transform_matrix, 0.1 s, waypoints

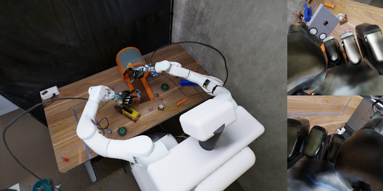R 601 32 281, -10 96 -27, -96 -2 29, 94, tips 23 -106 246, 22 -222 245, 32 -137 143, 51 -142 133, 63 -143 118. L 500 21 208, -30 -95 -6, -3 8 -100, 46, tips -45 139 236, -46 195 237, -17 148 143, 1 156 132, 19 160 122. Camera -127 333 1249, 48 -28 -83, -50 -86 0
right matrix: -0.268 -0.958 -0.101 0.601 -0.289 -0.020 0.957 0.032 -0.919 0.286 -0.271 0.281; gripper: 0.094; thumb: 0.023 -0.106 0.246; index: 0.022 -0.222 0.245; middle: 0.032 -0.137 0.143; ring: 0.051 -0.142 0.133; little: 0.063 -0.143 0.118
left matrix: -0.952 -0.031 -0.305 0.500 0.302 0.075 -0.950 0.021 0.052 -0.997 -0.062 0.208; gripper: 0.046; thumb: -0.045 0.139 0.236; index: -0.046 0.195 0.237; middle: -0.017 0.148 0.143; ring: 0.001 0.156 0.132; little: 0.019 0.160 0.122

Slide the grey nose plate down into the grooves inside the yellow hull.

right matrix: -0.270 -0.957 -0.102 0.601 -0.289 -0.020 0.957 0.032 -0.918 0.288 -0.272 0.281
left matrix: -0.941 -0.065 -0.332 0.487 0.333 -0.001 -0.943 -0.002 0.061 -0.998 0.022 0.213; gripper: 0.000
